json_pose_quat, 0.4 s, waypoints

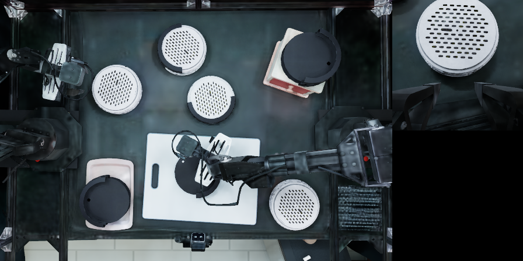R -48 -32 24, 10 19 -98, -88 48 0, 54. L 175 343 76, -8 -40 -91, -98 21 -1, 49. Camera 2 -5 867, 3 1 -100, 0 -100 -1
{"right": {"position": [-0.048, -0.032, 0.024], "rotation": [0.090, -0.507, 0.855, 0.056], "gripper": 0.054}, "left": {"position": [0.175, 0.343, 0.076], "rotation": [0.159, 0.613, -0.763, 0.131], "gripper": 0.049}}

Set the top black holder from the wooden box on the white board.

{"right": {"position": [-0.039, -0.023, 0.056], "rotation": [0.105, -0.512, 0.850, 0.064]}, "left": {"rotation": [0.159, 0.613, -0.763, 0.132], "gripper": 0.050}}
